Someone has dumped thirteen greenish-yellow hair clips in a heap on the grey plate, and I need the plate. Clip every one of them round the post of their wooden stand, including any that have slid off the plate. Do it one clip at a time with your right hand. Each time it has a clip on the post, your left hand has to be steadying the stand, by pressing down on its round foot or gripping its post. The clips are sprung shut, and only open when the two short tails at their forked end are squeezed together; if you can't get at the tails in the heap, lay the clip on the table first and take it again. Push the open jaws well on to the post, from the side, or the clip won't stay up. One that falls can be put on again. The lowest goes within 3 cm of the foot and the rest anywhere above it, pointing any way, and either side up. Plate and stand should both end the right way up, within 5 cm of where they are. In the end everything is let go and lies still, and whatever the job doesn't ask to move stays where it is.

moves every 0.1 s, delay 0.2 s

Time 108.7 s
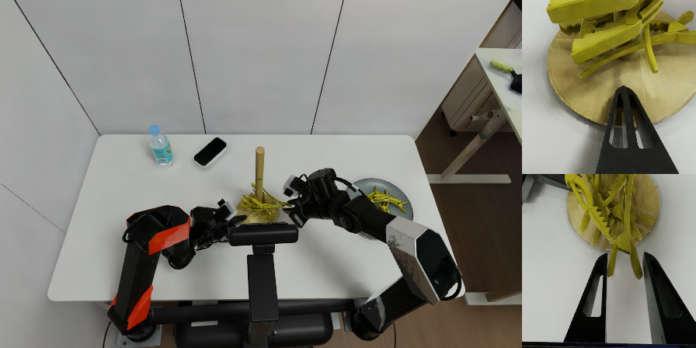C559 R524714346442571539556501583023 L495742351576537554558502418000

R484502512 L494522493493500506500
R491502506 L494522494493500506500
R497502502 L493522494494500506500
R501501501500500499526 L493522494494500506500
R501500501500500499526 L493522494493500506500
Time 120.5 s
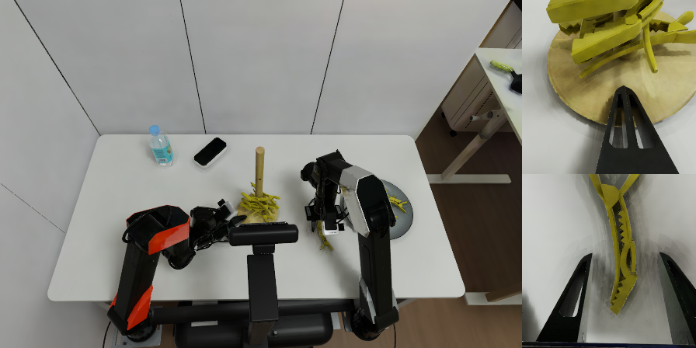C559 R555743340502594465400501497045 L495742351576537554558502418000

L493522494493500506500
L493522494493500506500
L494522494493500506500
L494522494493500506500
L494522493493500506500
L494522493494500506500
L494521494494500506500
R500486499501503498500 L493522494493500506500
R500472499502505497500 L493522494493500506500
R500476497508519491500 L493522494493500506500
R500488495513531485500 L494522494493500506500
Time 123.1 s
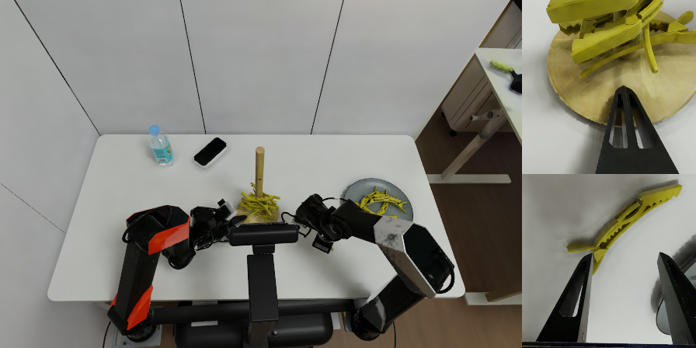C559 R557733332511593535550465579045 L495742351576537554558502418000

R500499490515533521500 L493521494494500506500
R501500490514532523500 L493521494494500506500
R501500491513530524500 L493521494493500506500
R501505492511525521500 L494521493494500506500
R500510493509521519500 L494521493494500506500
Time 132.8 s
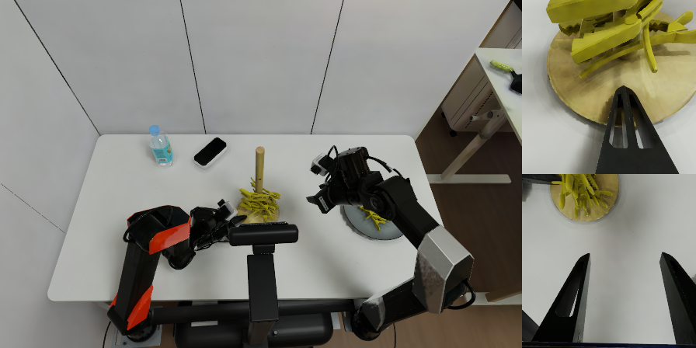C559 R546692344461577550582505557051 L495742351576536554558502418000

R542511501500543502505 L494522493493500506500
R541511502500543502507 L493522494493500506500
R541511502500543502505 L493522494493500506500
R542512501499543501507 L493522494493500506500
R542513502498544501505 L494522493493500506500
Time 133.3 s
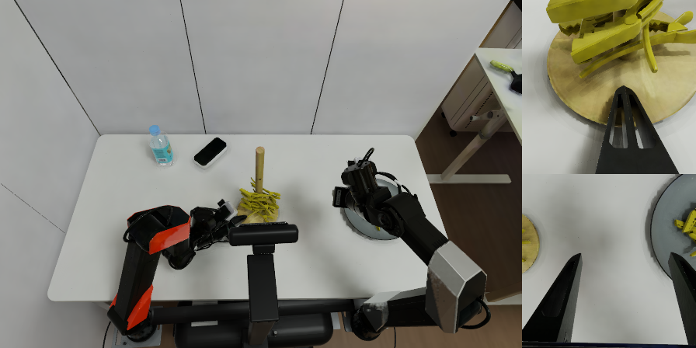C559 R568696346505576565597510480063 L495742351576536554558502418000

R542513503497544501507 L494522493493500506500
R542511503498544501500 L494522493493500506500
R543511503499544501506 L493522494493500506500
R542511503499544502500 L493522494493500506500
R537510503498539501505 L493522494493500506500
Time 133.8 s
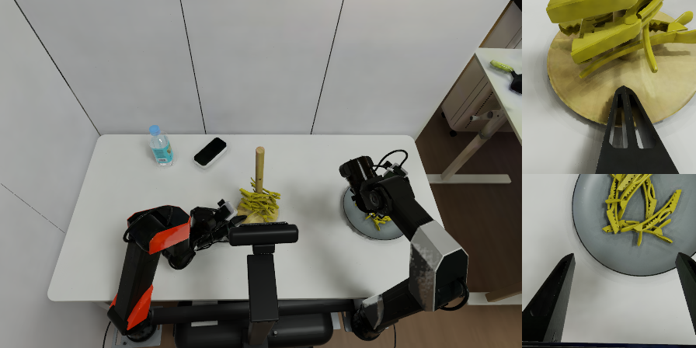C559 R589702347546578542554513417073 L495742351576536554558502418000

R532508503498533501500 L494522493493500506500
R523506503499524501500 L494522493493500506500
R517504502499517500500 L493522494493500506500
R509502501499508500500 L493522494493500506500
R504500501 L493522493493500506500
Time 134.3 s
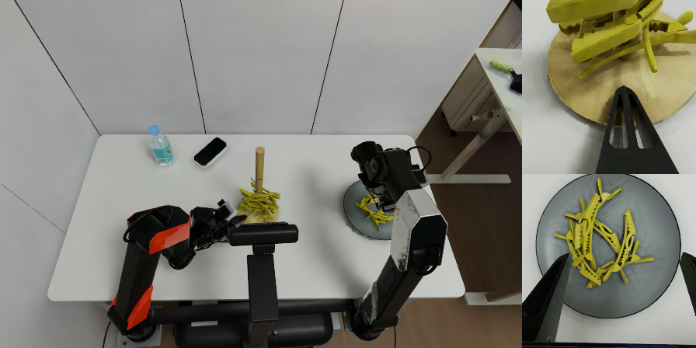C559 R602706348559580512505511401077 L495742351576536554558502418000

L494522493493500506500
L494522493493500506500
L493522494493500506500
L493522494493500506500
L493522493493500506500
L494521493493500506500
R495512501499501499494 L494521493493500506500
R490524503498501497494 L493521494493500506500
R483541505495499495482 L493522494493500506500
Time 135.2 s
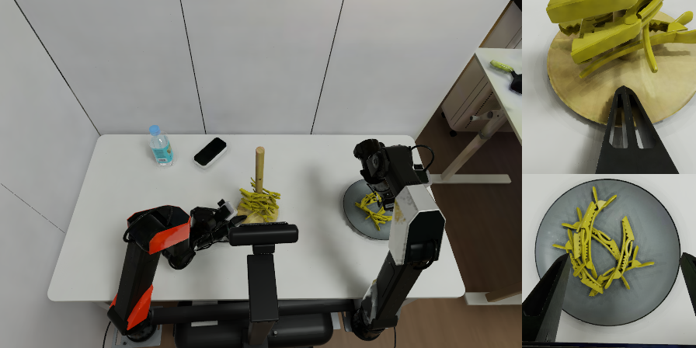C559 R603707348559580511502512401076 L495742351576536554558502418000

R480551507493499494485 L493521494493500506500
R480549505492499495482 L494522493493500506500
R482543505493499495489 L494521493493500506500
R487530503495499496490 L493521494494500506500
R491522502497499497495 L493521494494500506500
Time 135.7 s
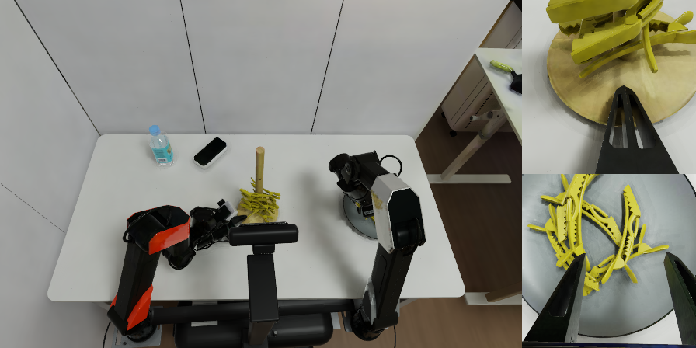C559 R595727351565576503501503400049 L495742351576536554558502418000

R496512501 L493522494493500506500
R498505501 L494521493493500506500
L494521493493500506500
L493521494494500506500
L493521494494500506500
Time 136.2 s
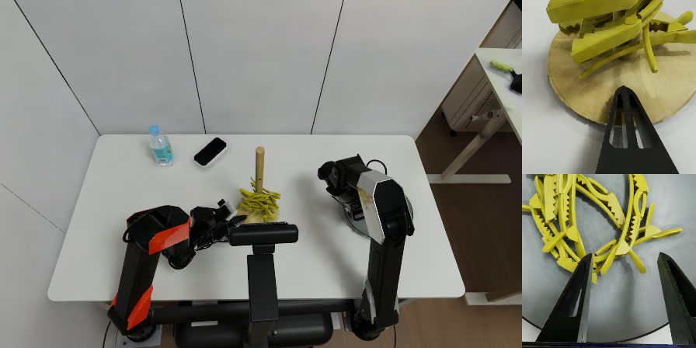C559 R593732351567575502502500400045 L495742351576537554558502418000

L493522494493500506500
L493521493493500506500
L494521493493500506500
L494522493493500506500
R500507499500500505500 L493521494494500506500
R499514499500500511500 L493522494494500506500
R501515498499501509500 L493522494493500506500
R502513499500501503500 L493522493493500506500
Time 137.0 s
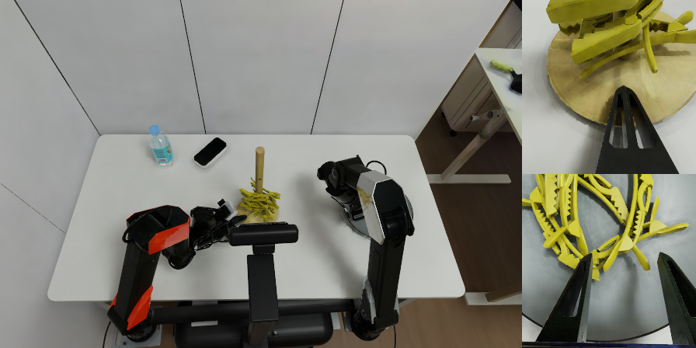C559 R591735352562579502503501400045 L495742351576537554558502418000

R501508499 L494522493493500506500
R501504498 L494522493494500506500
R500501499499500500460 L493522494494500506500
R500501499499500500460 L493522494493500506500
R500500500500500501468 L493522494493500506500
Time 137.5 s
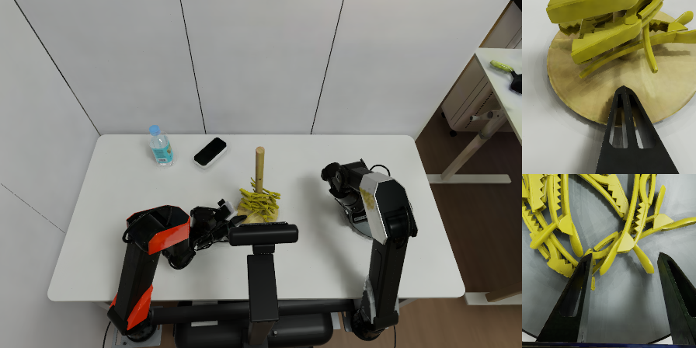C559 R592738351560580502502502400038 L495742351576537554558502418000

R500500500500500501477 L494522493493500506500
R500500500500500501477 L494522493493500506500
R500501500500500500477 L493522494494500506500
L493522494494500506500
L493522494493500506500
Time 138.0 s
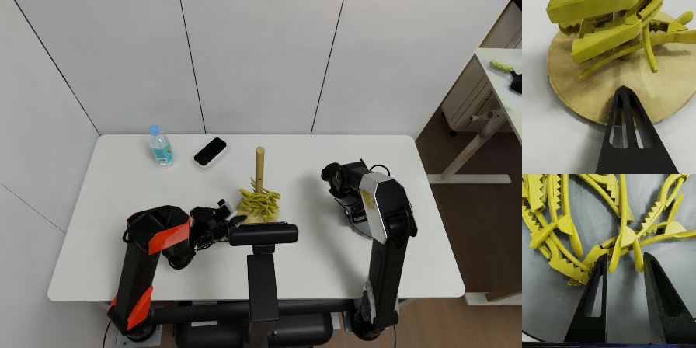C559 R592738351560580502502501400023 L495742351576537554558502418000

L494523493493500506500
L494523493493500506500
L493523493493500506500
L493523494494500506500
L493523494494500506500
L494523493493500506500
L494522493493500506500
L493522494493500506500
R500485500 L493523494493500506500
R500471500 L493523494493500506500
R495458500501493500490 L493523493493500506500
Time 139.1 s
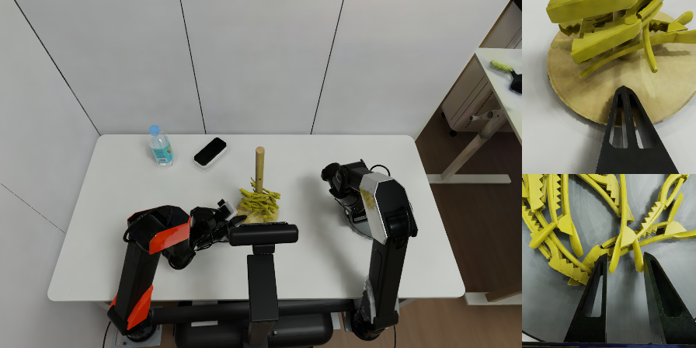C559 R592738351560580501502500400023 L495742351576536554558502418000

R489453499502486500490 L494522493493500506500
R476464496503471500490 L494523493493500506500
R467476494504460499490 L493523494493500506500
R462484490504456499490 L493522494493500506500
R462485489503455499490 L493523494493500506500
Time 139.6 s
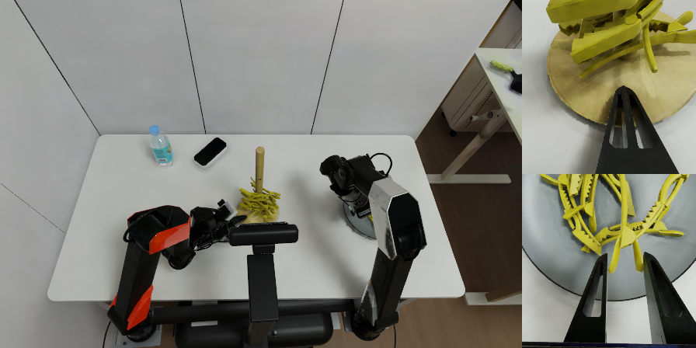C559 R584722350555580523537502407023 L495742351576536554558502418000

R462485488503455499490 L494523493493500506500
R462485488504456500490 L494523493493500506500
R462485488504456501490 L493523493493500506500
R463485488504456500490 L493523494493500506500
R463485488504457500490 L493522494493500506500
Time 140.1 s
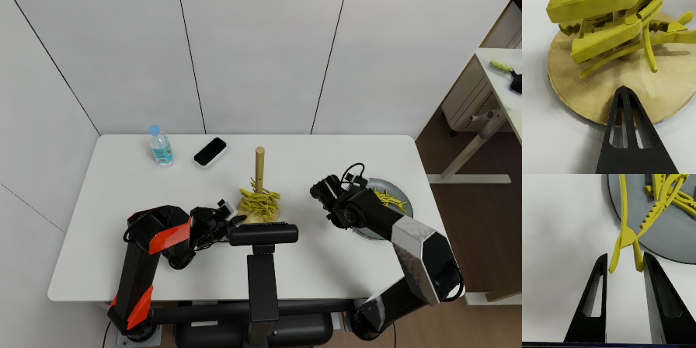C559 R565715346521578559593503462023 L495742351576536554558502418000

R463486488503457500490 L494523493493500506500
R463486489503457500490 L494522493493500506500
R464486489503457500490 L493523494493500506500
R465486489503458500490 L493523494493500506500
R466485491503460500490 L493522493493500506500
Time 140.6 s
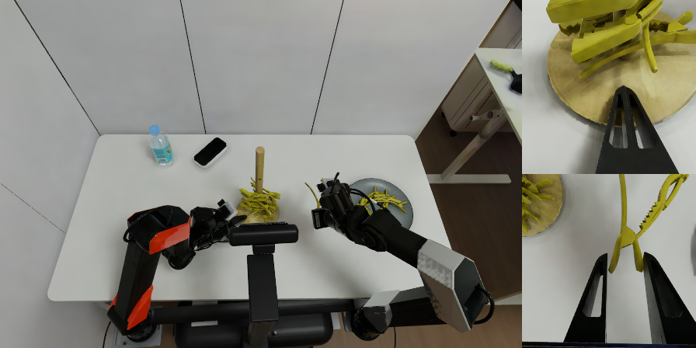C559 R547710340476576561594503533023 L495742351576536554558502418000

R468487497503467500490 L494522493493500506500
R469493501501473499490 L494522493493500506500
R475499507500485499490 L493523494493500506500
R482502511500496499490 L493522494493500506500
R491502507 L493522494493500506500
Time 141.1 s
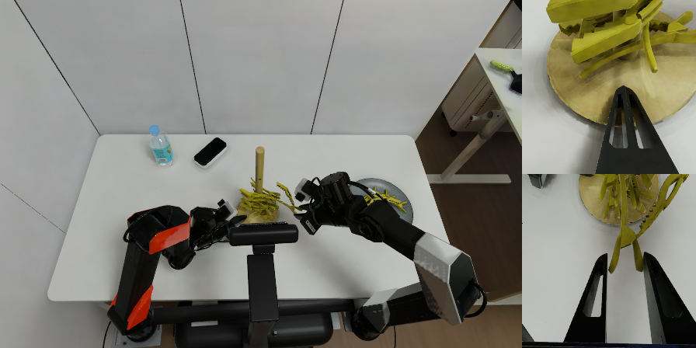C559 R530704337444573538557501582023 L495742351576536554558502418000

R496500503 L494522493493500506500
L494522493493500506500
R500498501 L493522493493500506500
L493522494493500506500
L493522494493500506500
L494522493493500506500
L494522493493500506500
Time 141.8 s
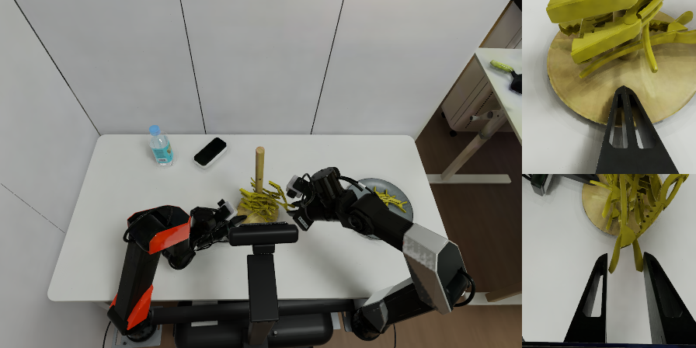C559 R527705339444574538556500583023 L495742351576536554558502418000

L493522494493500506500
L493522494493500506500
L493522494493500506500
R489500506499500499490 L494522493493500506500
R478499511 L494522493493500506500
R471501515 L494522493493500506500
R472502514 L493522494493500506500
R478501512 L493521494493500506500
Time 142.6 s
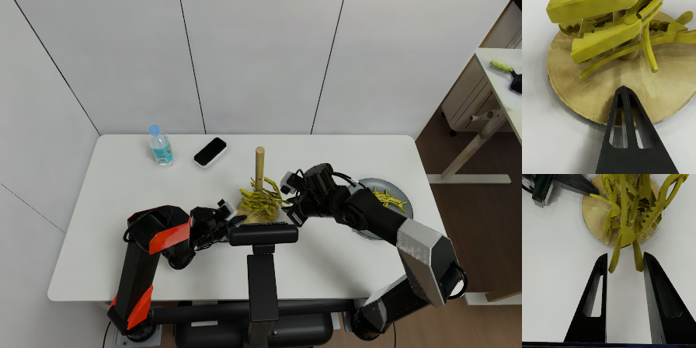C559 R522704342445574538557499582023 L495742351576536554558502418000

R483501511 L493521494493500506500
R491501506 L494521493493500506500
R496501503 L494521493493500506500
R499501500499500500526 L493522493493500506500
R499500500499500500526 L493522494493500506500
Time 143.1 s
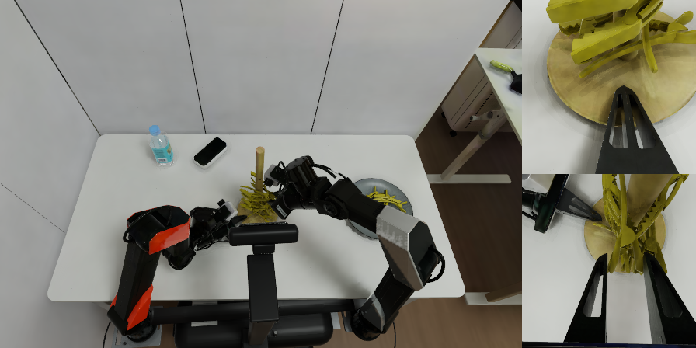C559 R514705346445574538556499583023 L495742351576536554558502418000

R500500500499500500522 L493521494493500506500
R500501500499500500505 L494521493493500506500
L494521493493500506500
L493521494494500506500
L493521494494500506500
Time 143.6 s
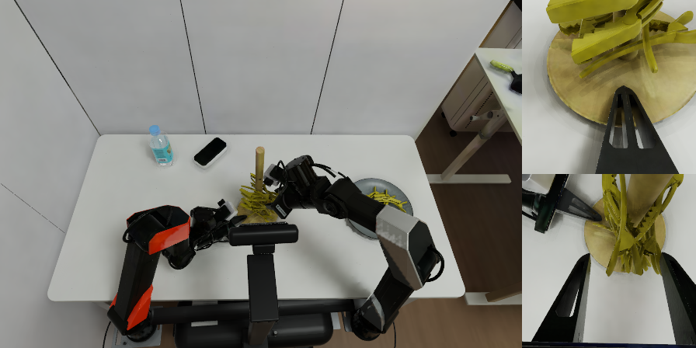C559 R514704346445575538556500583048 L495742351576537554558502418000

L493521494493500506500
L494521493493500506500
L494521493493500506500
L493521494494500506500
L493521494494500506500
L493521494493500506500
L494521493493500506500
L494521493494500506500
R511495492 L493521494494500506500
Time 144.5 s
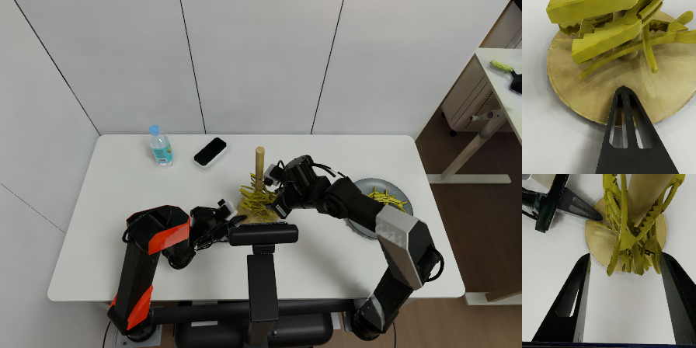C559 R514704346445575537556500583048 L495742351576537554558502418000

R522489484 L493521494494500506500
R543497486500502500500 L493521494494500506500
R557508493500503499500 L493521494494500506500
R567520498499505498500 L493521494494500506500
R568522500499506499500 L494522493494500506500
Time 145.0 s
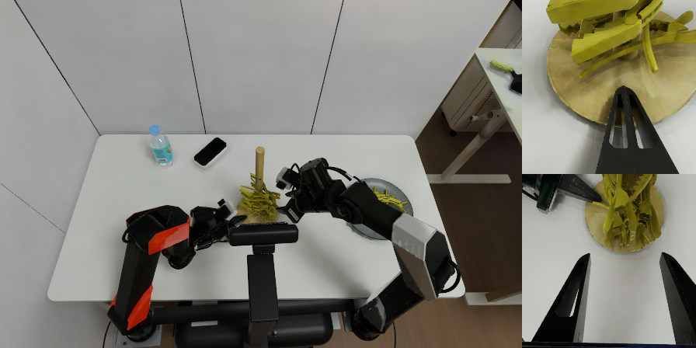C559 R528704342446576537557501582048 L495742351576537554558502418000

R569524501499507498500 L494522493494500506500
R569523501499507498500 L493522494494500506500
R569524500499507498500 L493522494493500506500
R570524500498508498500 L493522494493500506500
R570525500498508499500 L493522494493500506500
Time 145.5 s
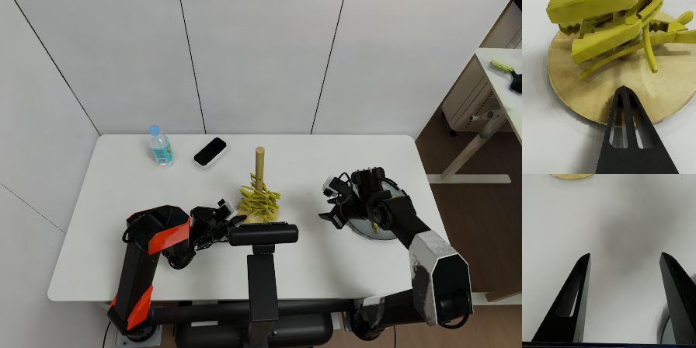C559 R559715343450577539561500579048 L495742351576537554558502418000

R570525500497508499500 L493522494494500506500
R569526499496509499500 L494522493494500506500
R567525499496508499500 L494522493493500506500
R556524500498506500500 L493522494493500506500
R546526500498505500500 L493522494494500506500
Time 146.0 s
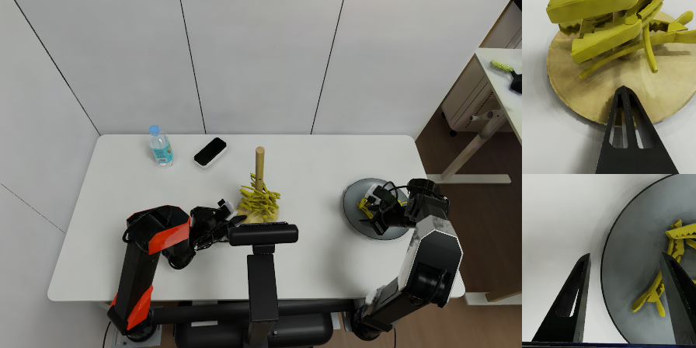C559 R591726343456579541567499574048 L495742351576537554558502418000

R525524500498503500500 L493522494493500506500
R510522501 L493522493493500506500
R501513499 L494522493493500506500
R499506498 L494522493494500506500
L493522494494500506500
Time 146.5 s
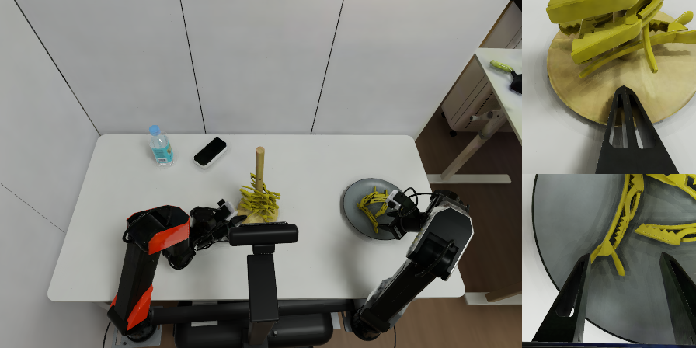C559 R603735343457580542571501570048 L495742351576537554558502418000

L493522494493500506500
L493522494493500506500
L494522493493500506500
L494522493493500506500
L493522494494500506500
L493522494494500506500
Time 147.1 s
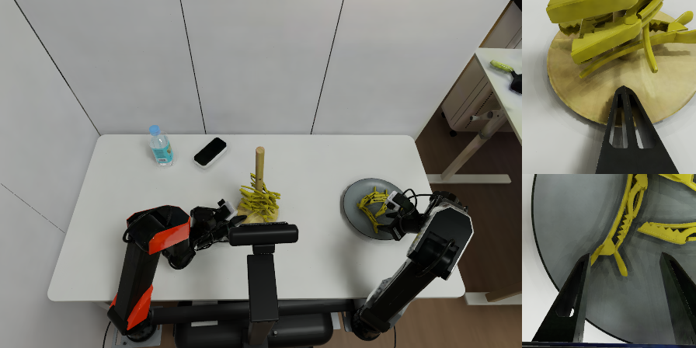C559 R603736343457580542571501570048 L495742351576537554558502418000

R497502497500505505500 L493522494493500506500
R495504494499509510500 L494522493493500506500
R493506492498512513500 L494522493493500506500
R494507492499512513500 L493522493493500506500
R496511494499507509500 L493522494493500506500
R499515497499504504500 L493522494493500506500
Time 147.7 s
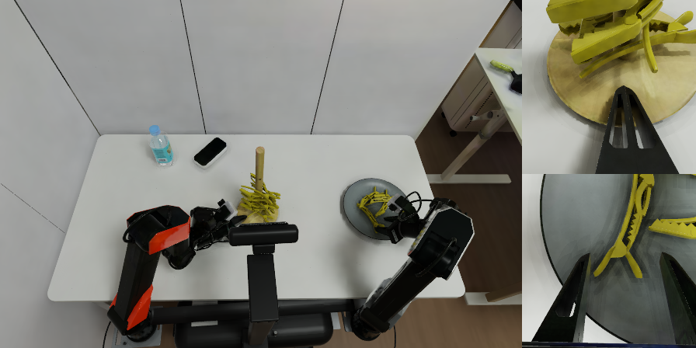C559 R600738341451574547578513561048 L495742351576536554558502418000

R500510499 L494522493493500506500
R499504499 L494522493493500506500
R499502498499500501460 L493522494493500506500
R499502498499500500460 L493522494494500506500
R500502499499501500464 L493522494493500506500
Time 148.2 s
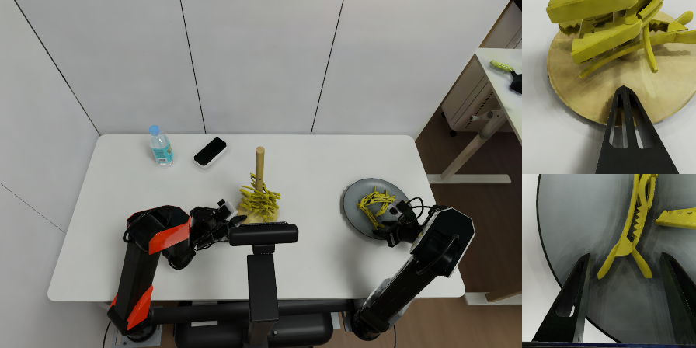C559 R600741341450572549580515559042 L495742351576536554558502418000

R500501499499501500477 L494522493493500506500
R500501499499500500477 L494522493493500506500
R500501499499500500477 L494522493493500506500
L493522494494500506500
L493522494493500506500
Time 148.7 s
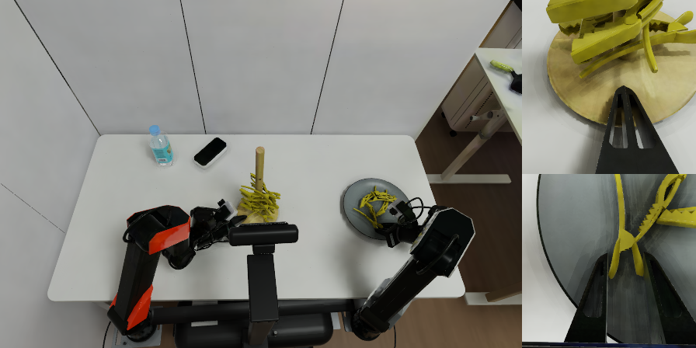C559 R600741340451572549580515558023 L495742351576536554558502418000

L493522494493500506500
L493522494493500506500
L494522493493500506500
L494522493493500506500
L493522494493500506500
L493522494493500506500
R500487500 L493522493493500506500
R500473500 L494522493493500506500
R494459501502499500490 L494521493493500506500
R488450504505498499490 L493521494493500506500
R467454503506494497490 L493521494493500506500
R449460502507491497490 L493521494494500506500
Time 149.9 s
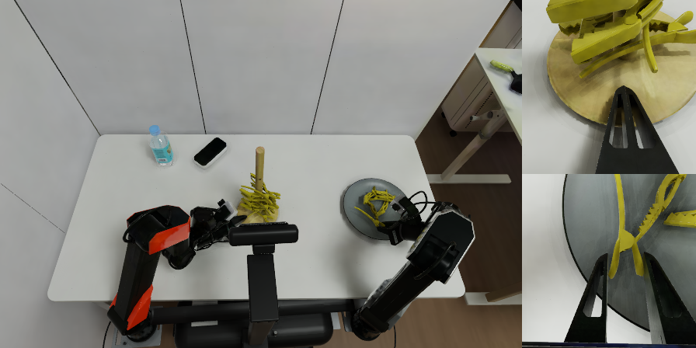C559 R597731338450574545579519558023 L495742351576537554558502418000

R437464498508488497490 L493521493494500506500
R436466497508488497490 L494521493493500506500
R435466496508487497490 L494521494493500506500
R433466496509486498490 L493521494494500506500
R432464496509485499490 L493521494494500506500
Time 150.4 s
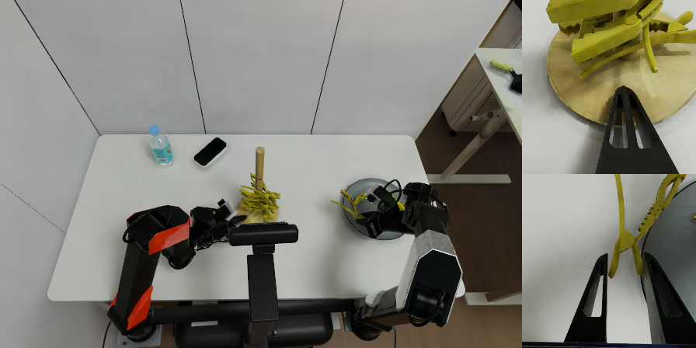C559 R572716337449575542573512567023 L495742351576537554558502418000

R431464495508485500490 L493521494494500506500
R432465496507485500490 L494521493493500506500
R432468496506486501490 L494521493493500506500
R440480504504489502490 L493521494494500506500
R449491510502492502490 L493521494494500506500
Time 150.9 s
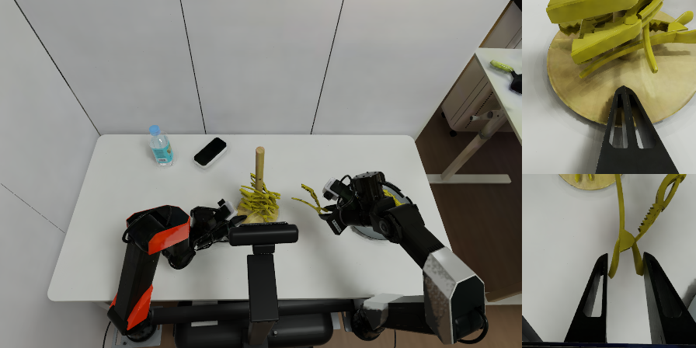C559 R546704336447575540563503578023 L495742351576537554558502418000

R464498513501496502490 L493521494494500506500
R473499511501497503490 L493521493494500506500
R485497505501498503490 L494521493494500506500
R492494501501498503490 L494521494494500506500
R496493499501498503490 L493521494494500506500
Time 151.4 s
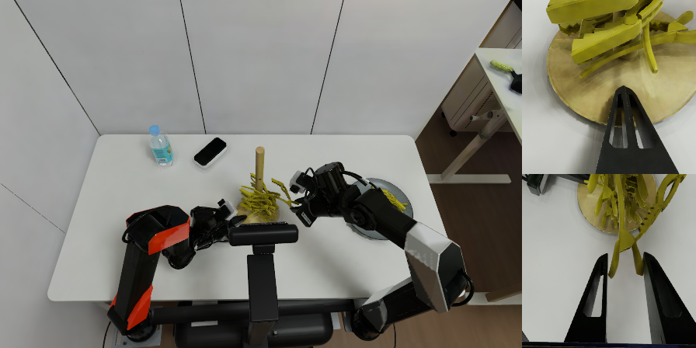C559 R529703340445575538557501582023 L495742351576537554558502418000

R496493499501499503490 L493521494494500506500
R497494499501499503490 L493521494494500505500
R497494499501498503490 L493521494494500506500
R497494499501499503490 L493522494493500506500
R499496500 L494522493493500506500
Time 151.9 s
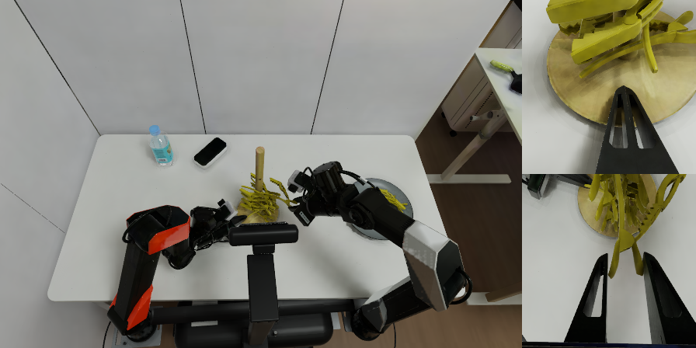C559 R528703341444574537557501582023 L495742351576537554558502418000

R499498500 L494522493493500506500
L493522494494500506500
L493522494494500506500
L493522494493500506500
R489498505497500499490 L494522493493500506500
R478496510494500499490 L494522493493500506500
R470498514496499499490 L493522494493500506500
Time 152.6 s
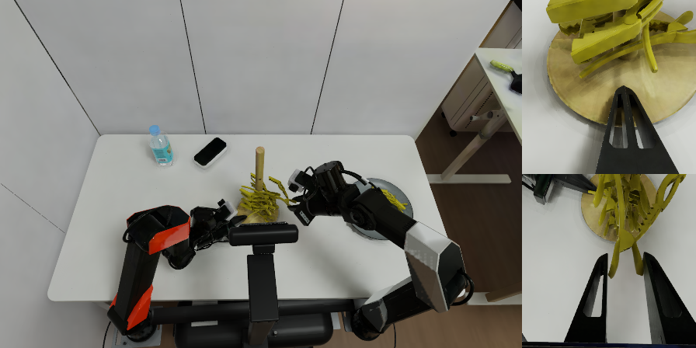C559 R527701341443573537557502582023 L495742351576537554558502418000

R471502513 L493522494494500506500
R477502511 L494522494494500506500
R483502510 L494522493493500506500
R492502506 L493522494493500506500
R497502502 L493522494493500506500
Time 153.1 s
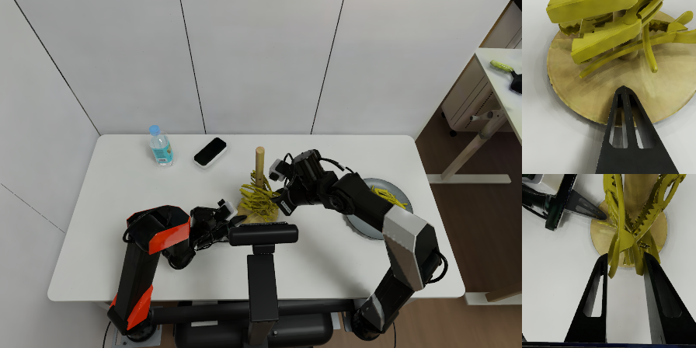C559 R515700346443574534556505583023 L495742351576536554558502418000

R500501500500500499526 L493522494493500506500
R500500500500500499526 L494522493493500506500
R500501500500500499522 L494522493493500506500
R500501500500500499505 L494522494494500506500
L493521494494500506500
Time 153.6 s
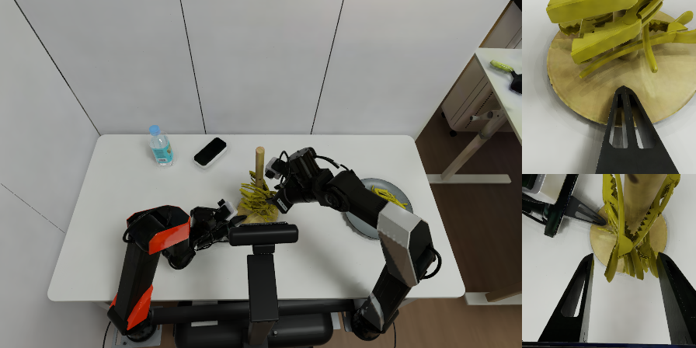C559 R514700347443575534556505583047 L495742351576536554558502418000

L493522494493500506500
L493522494493500506500
L494521493493500506500
L494521493493500506500
L494521494494500506500
L493521494494500506500
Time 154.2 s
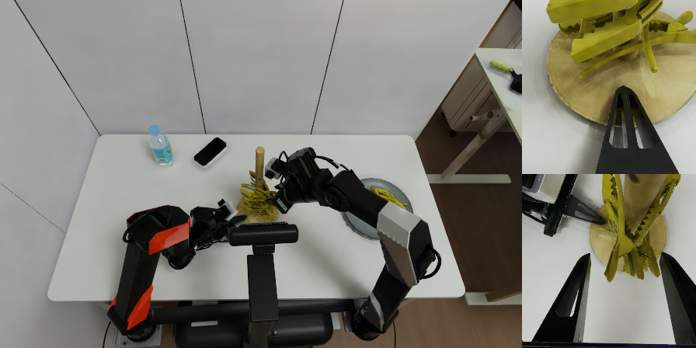C559 R514700347443575534556505583048 L495742351576537554558502418000

L493521494493500506500
L493521494493500506500
L494521494493500506500
L494521493494500506500
L494521493494500506500
R512493492500503501500 L493521494494500506500
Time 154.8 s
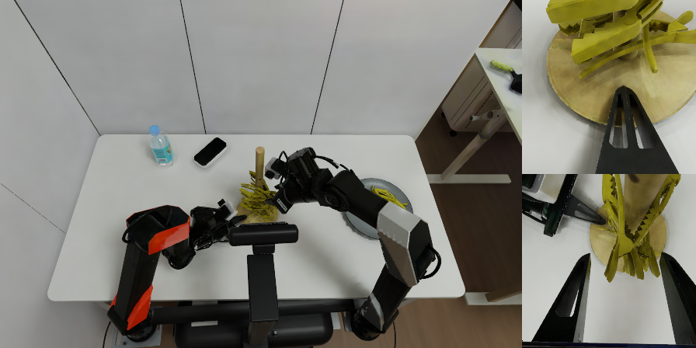C559 R514700347443575534556505583048 L495742351576537554558502418000

R524487484500506502500 L493521494494499506500
R546489486500522508505 L493521494494500506500
R562496494501537513505 L493521494494500506500
R571504497501544514508 L493521494493500506500
R570506497501545515505 L493521494493500506500
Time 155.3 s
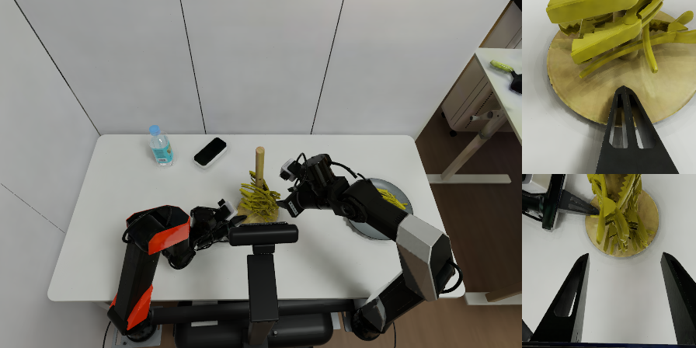C559 R528697344449570549577512563052 L495742351576537554558502418000

R569506497501545515507 L493521494494500505500
R570507498501545515505 L494521494494500505500
R569506498501545514508 L494521494494500506500
R570507498501545514506 L494521493493500506500
R569506498501545514508 L494521494493500506500
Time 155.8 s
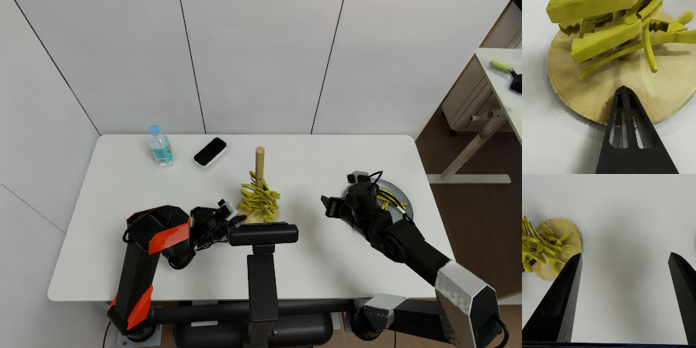C559 R562700344485561578593536490063 L495742351576537554558502418000

R570506498501546514505 L493521494494500506500
R570507497500546514507 L493521494494500506500
R570508496499546514505 L494521494493500506500
R562507497499541512506 L494521494493500506500
R554505498500536510500 L494521494494500506500
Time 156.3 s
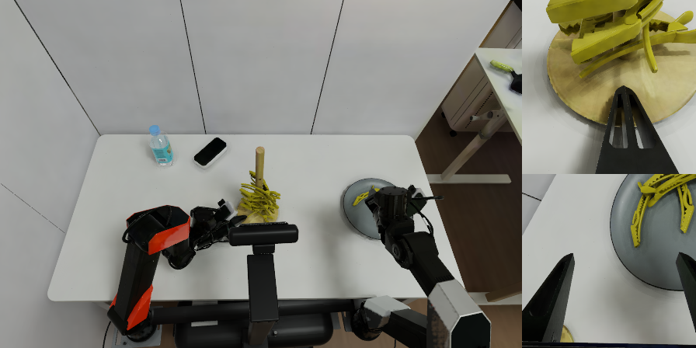C559 R595703343529562572548556432074 L495742351576537554558502418000

R540503498500526507500 L494521494494500505500
R530502499499519505500 L493521494494500505500
R515501499500510503500 L493521494494500506500
R506501500500504501500 L494521493493500506500
L494521494493500506500
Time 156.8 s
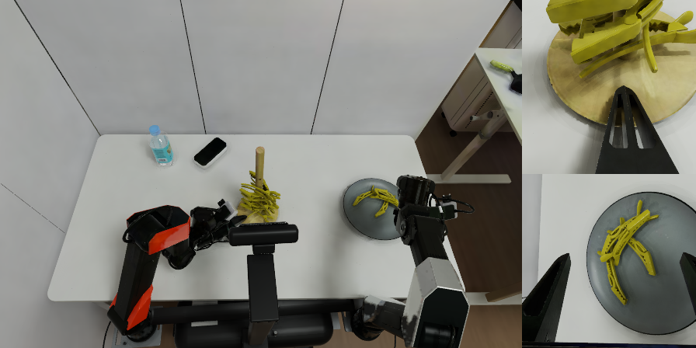C559 R612705343548568556510559420078 L495742351576537554558502418000

L493521494494500506500
L493521494494500506500
L494521494493500506500
L494521493493500506500
L494521493494500506500
L493521494494500506500
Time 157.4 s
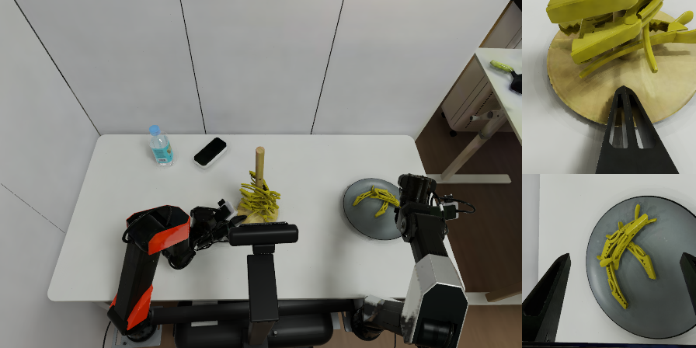C559 R612705343548568555510559420078 L495742351576537554558502418000

L493521494494500505500
R493510510494495501492 L493520494494500505500
R486520520488490501492 L494521494493500506500
R478533532480484502481 L494521494493500506500
R473539537476481502485 L494521494494500506500
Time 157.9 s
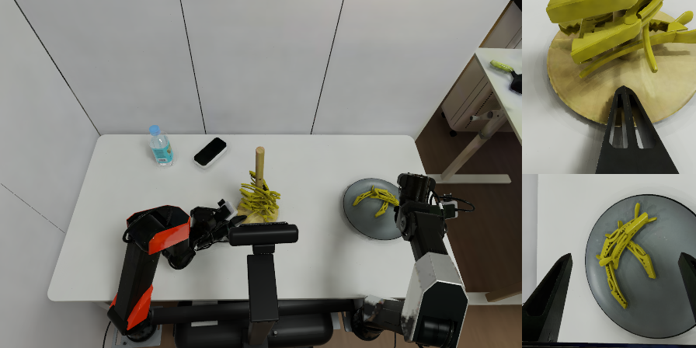C559 R611708346546571553513554417071 L495742351576537554558502418000

R471541540475481502477 L494521493494500506500
R471541540475481502484 L493521494494500505500
R473540538477481502479 L493521494494500505500
R475539536479483502487 L493521494493500506500
R483536523486489501491 L494521494493500506500
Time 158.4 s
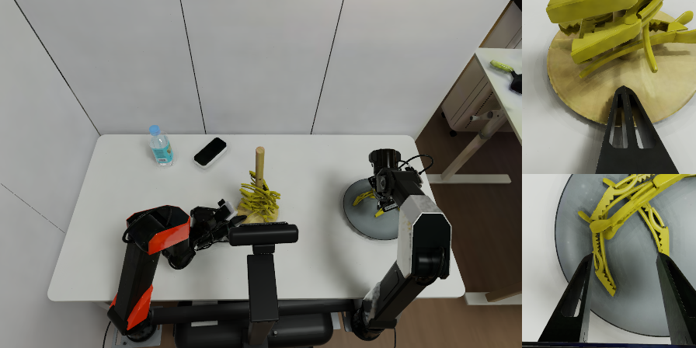C559 R598726363530590532539519410037 L495742351576536554558502418000

R490533512493494501500 L494521494493500506500
R496526503498498501500 L494521494494500506500
R498523500 L494521494494500506500
R498514499 L494521494493500506500
R498507498 L493521494493500506500
